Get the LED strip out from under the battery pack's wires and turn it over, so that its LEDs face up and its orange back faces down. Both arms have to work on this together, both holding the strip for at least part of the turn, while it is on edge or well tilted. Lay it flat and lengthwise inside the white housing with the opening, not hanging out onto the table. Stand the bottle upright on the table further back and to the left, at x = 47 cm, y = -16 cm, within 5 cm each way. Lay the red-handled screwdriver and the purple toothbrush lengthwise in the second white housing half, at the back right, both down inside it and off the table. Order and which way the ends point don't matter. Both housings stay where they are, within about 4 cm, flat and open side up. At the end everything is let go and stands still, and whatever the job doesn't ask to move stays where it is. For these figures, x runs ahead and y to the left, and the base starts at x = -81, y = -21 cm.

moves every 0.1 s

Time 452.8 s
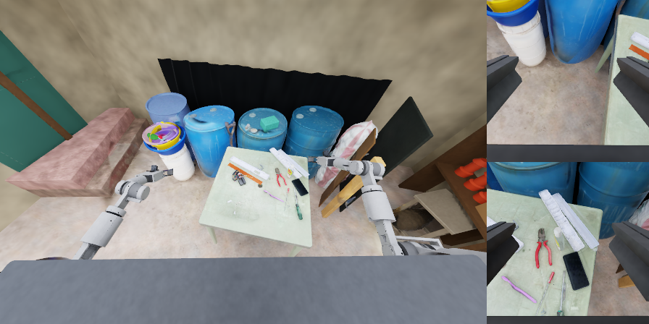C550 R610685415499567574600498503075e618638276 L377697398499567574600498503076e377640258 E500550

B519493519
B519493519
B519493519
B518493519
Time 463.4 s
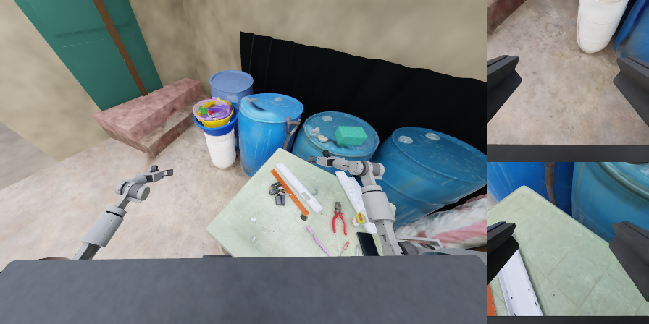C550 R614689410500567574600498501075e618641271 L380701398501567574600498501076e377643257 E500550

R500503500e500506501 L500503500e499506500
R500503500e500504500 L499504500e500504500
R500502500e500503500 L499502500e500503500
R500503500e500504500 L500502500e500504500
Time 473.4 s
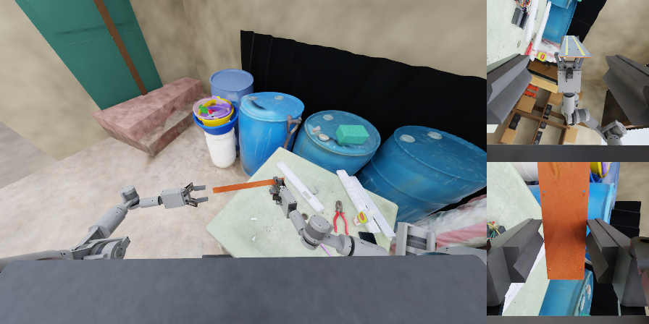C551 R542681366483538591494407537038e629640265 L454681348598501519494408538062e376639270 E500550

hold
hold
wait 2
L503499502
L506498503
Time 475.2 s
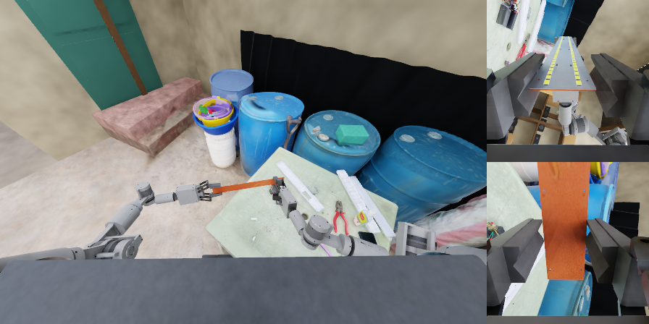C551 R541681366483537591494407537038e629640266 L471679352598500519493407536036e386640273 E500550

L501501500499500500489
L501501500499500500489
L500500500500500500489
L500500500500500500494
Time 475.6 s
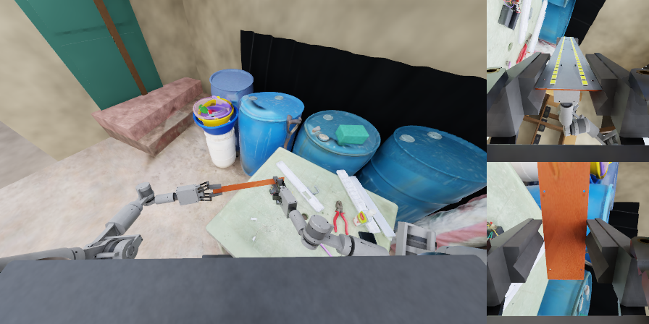C551 R542680366483537591494407537038e629640266 L471680352598500519493407537031e386640273 E500550

L500500500500500500494
L500500500500500500494
L500500500500500500504
R501500500503500500500 L500500500503500500500
R500500500506500501500 L500500500506500501500
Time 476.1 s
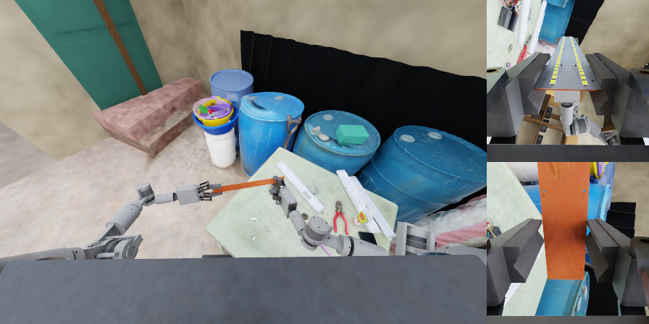C551 R542680366482534592494406533038e629640265 L471679353598500519494406533031e386640273 E500550

R500500500509500502500 L500500500510500502500
R500500500512500502500 L500501499512500502500
R500500499515500502500 L500501500514500502500
R499500499517500503500 L500500500516500503500e496500501
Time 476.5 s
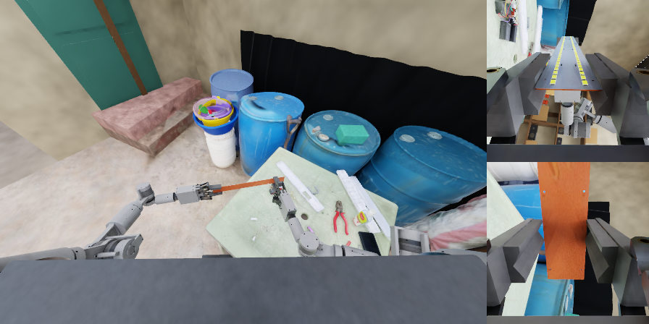C551 R542680366482514597498401514038e626641263 L471680352598500519498401514031e386640273 E500550

R498499500515500502500 L500500500514500503500e495500500
R499500500513500501500e479504492 L500500500512500502500
R499499500509500501500e482503488 L500500500508500501500
R498499499505499500500 L500500500504500501500
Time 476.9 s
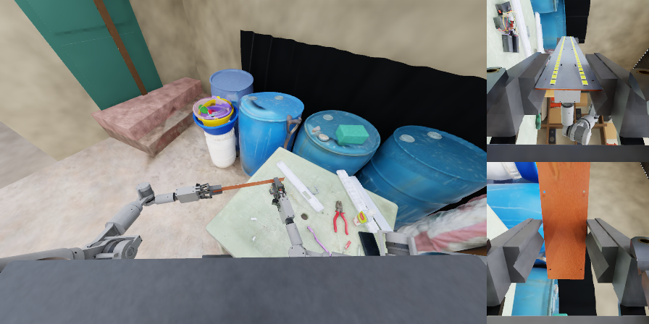C551 R542680366481498598502400498038e619642260 L471680352598500519501400497031e386640272 E500550

R500500496502500500514
R501500493500500500514
R499499490495500499511e506500477 L500501499507500501500
R499498488490500498500e511498469 L500501500513500502500
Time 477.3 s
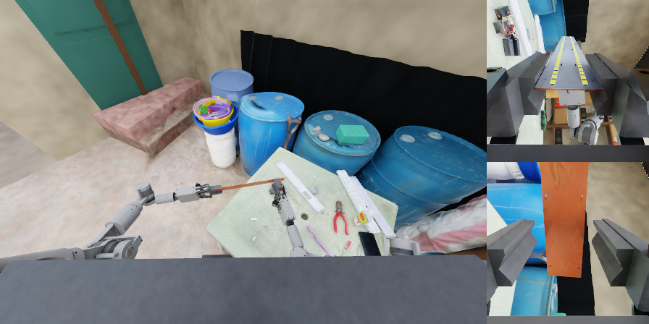C551 R541679363481502598499400502050e619642255 L471679352598500519502401489031e386640272 E500550

R498496488482500498500 L500500500522500503500
R496494489475501498500 L500500500529500505500
R496493492472502499500 L500500500534500506500
R496497495481501500500 L500500500521500504500
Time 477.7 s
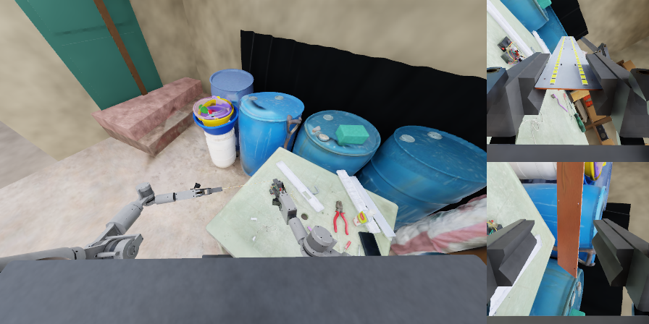C551 R540677359484535592492406534050e619641244 L471680352598499519509414449031e387640273 E500550

R492493495478501501500 L500500501521500504500
R490492497469500496500 L500501500535500506500
R487490499466501497500 L500500500538500506500
R485492501466501497500 L500500500538500507500
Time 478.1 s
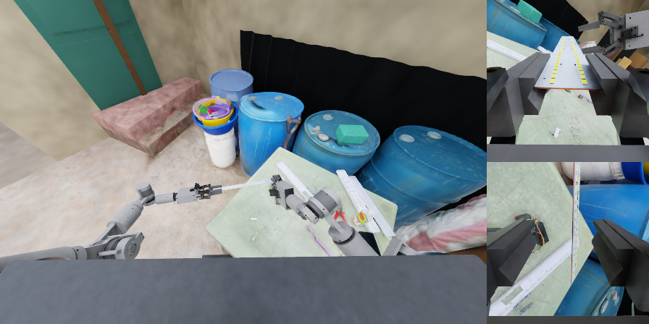C551 R537675358489574567485432572050e603640260 L471680352598500519516452414031e388640273 E500550

R486493506467501497500 L500500500538500507500
R484493509467501496500 L500500499532500505500
R484494511467501495500e454458591 L500500500525500504500
R486493513472501496500e470455581 L500501500516500503500
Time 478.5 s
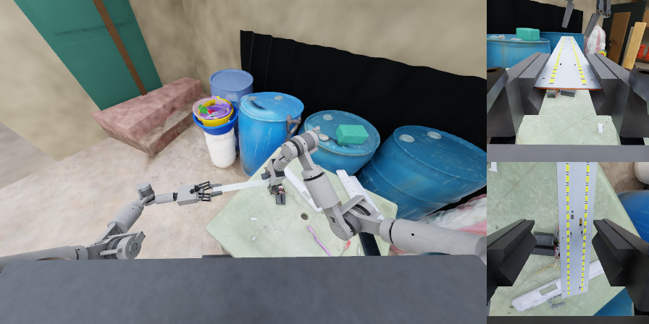C551 R531674361496597523482476596050e579628293 L471680353598499518518495402031e388640273 E500550

R489494510476500496500 L499500500508500502500
R492496507483500498500 L499500500504500501500
R495497504489501499500
R498498502495501499500
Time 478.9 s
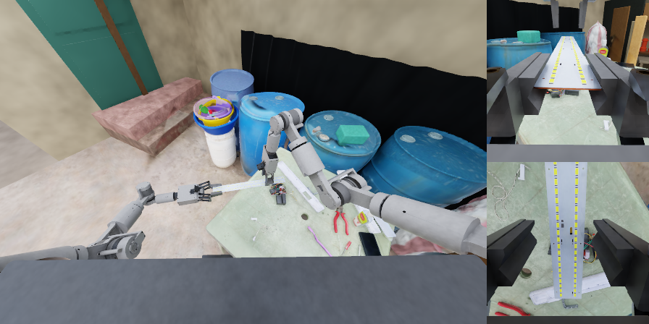C551 R528673363500600500482500598050e572615310 L471680353598500518518500402031e388640274 E500550

Re502497506 Le495500499
Re504500504 Le495500499
hold
hold
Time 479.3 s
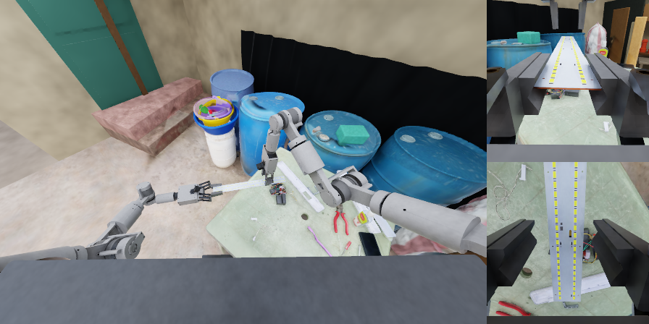C551 R528673363500600500482500598050e572614311 L472679353598499518518500402031e388640273 E500550

hold
hold
R499503500
R497505499
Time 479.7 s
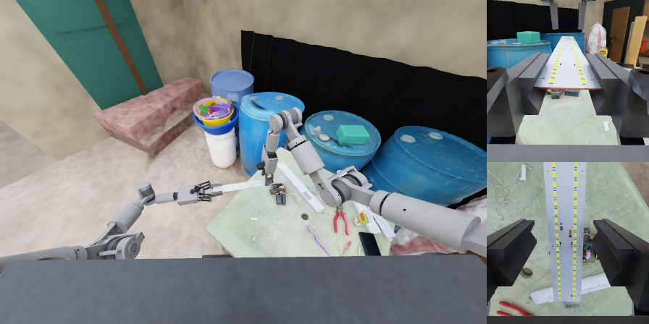C551 R528673363500600500483500598050e572615311 L472679352598499518518501402031e388640273 E500550

R497509499501500499500
R497512500
R497512500
R498511499e506502502
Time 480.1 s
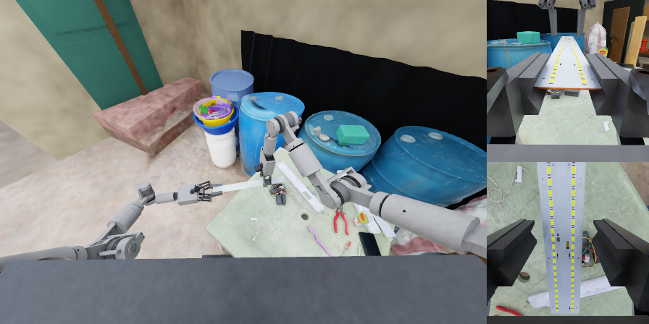C551 R526677363501600501482499598050e572615310 L472679352598499518518501402031e388640273 E500550

R499507500e507501504
R501504501
R500502500500499500494
R500501500500499500494
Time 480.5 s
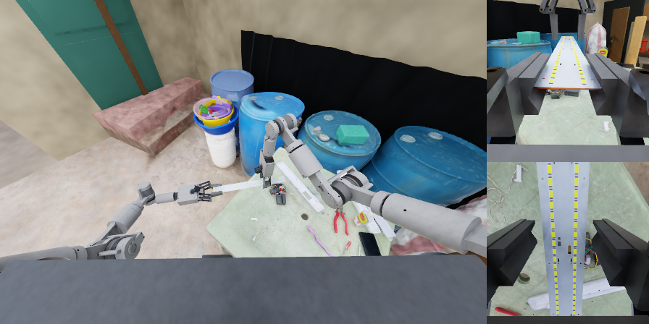C551 R526679363501600501482499598047e574616311 L472679352598499518518501402031e388640273 E500550

R500500500500500500489
R500500500500500500489
R500501500500500500489
R500501500500500500489
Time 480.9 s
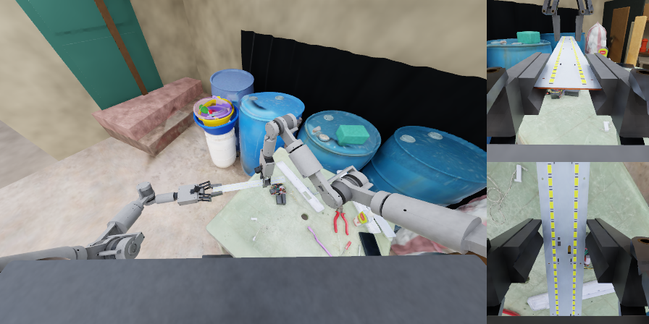C551 R526679363501600501482499598038e574616311 L472679352598499518518501402031e388640273 E500550

R500500500500500500494
R500500500500500500494
R500500500500500500494
R500500500500500500504
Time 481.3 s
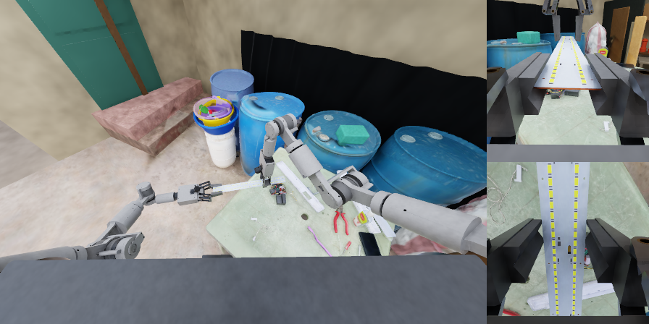C551 R526679363501600501482499598038e574616311 L472679352598499518518501402031e387640273 E500550

R502501500 L501500500499500500528
R503501500 L501500500499500500528
R511500502 L500501499500500500522e494500500
R519500503 L500501500500500500505e494500500
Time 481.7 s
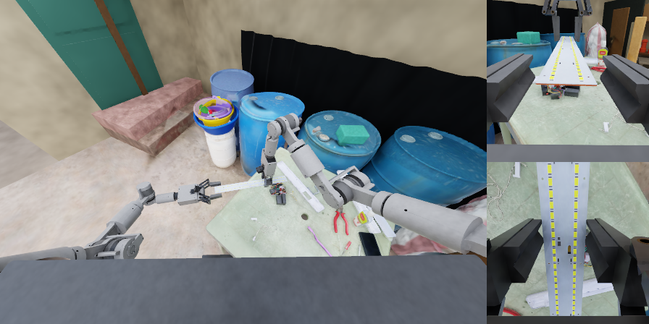C551 R529679364501600501482499598038e576617311 L472679352598499518518500402057e387640273 E500550

R528501505500502500500
R535502506500503500500e528508504
R536507504500508500500e528510501
R535510503500513500500
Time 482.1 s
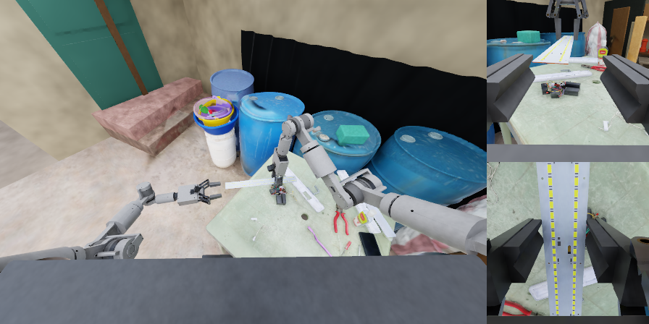C551 R543681366501600501491499600038e586620311 L472680352598500518518500402057e386640273 E500550

R532514501500518500500
R530517499500522500500
R528518499499524500500
R528519499499524500500
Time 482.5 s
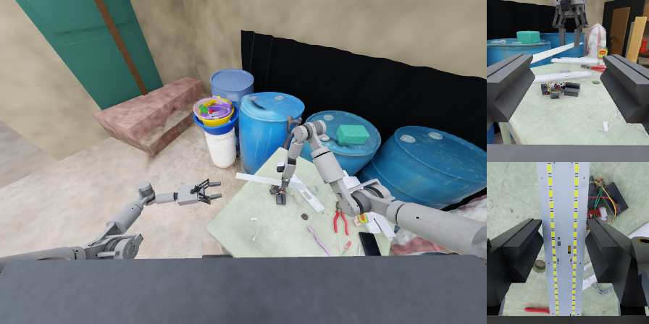C551 R555688366500600500525500597038e592625306 L472679352598499518518500402057e386640273 E500550

R527519499500524500500
R527519499500524500500
R527519499500524500500
R527519499500524500500 Le494500500
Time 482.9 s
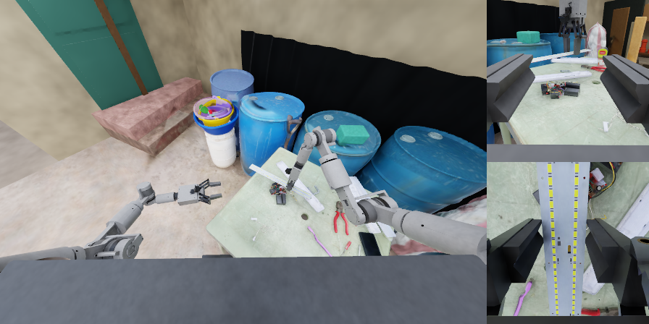C551 R567696366500600500559500581038e596629301 L472679352598499518518500402057e386639273 E500550

R527519498500524500500 Le494500500
R528518499500524500500
R524516499500520501500
R520514499500517501500
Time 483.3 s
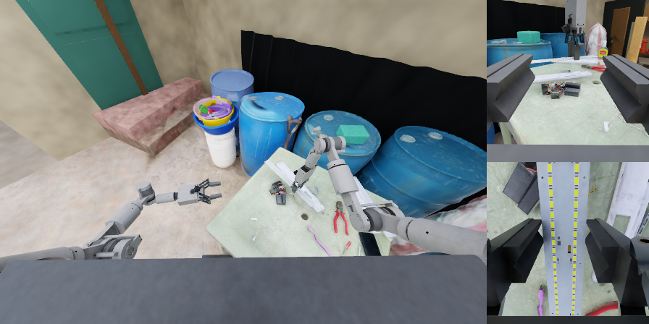C551 R578703366499600500582501557038e599632296 L472679353598499518518500402057e385639274 E500550

R514510499500513500500
R509507499500508500500
R504503500500503500500
hold
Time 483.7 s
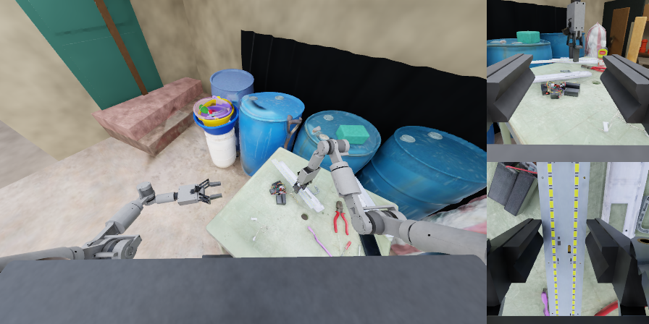C551 R581705366499600500588500548038e601632295 L472679352598499518518500402057e385639274 E500550

hold
hold
R504503502
R507505504499500499500
R514509508
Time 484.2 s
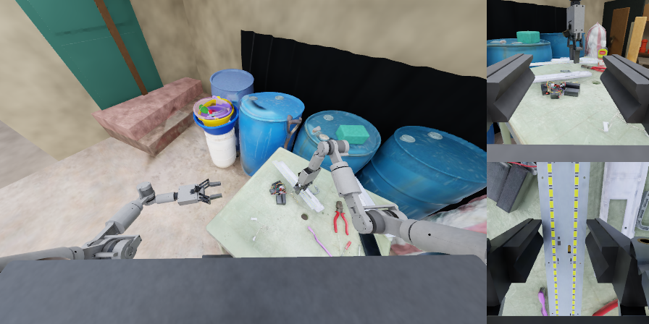C551 R584708366500600499588500548038e602632296 L472679352598499518518500402057e385639274 E500550

R520513511499500499500
R525517514498500499500
R527520515498500499500
R525522515498501499500
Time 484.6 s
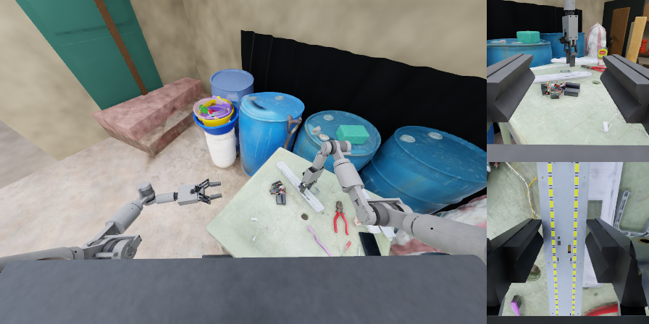C551 R594716372502600496588500548038e606629301 L472679352598499518518500402057e385639274 E500550

R522523513
R516521510
R511520506
R506518504
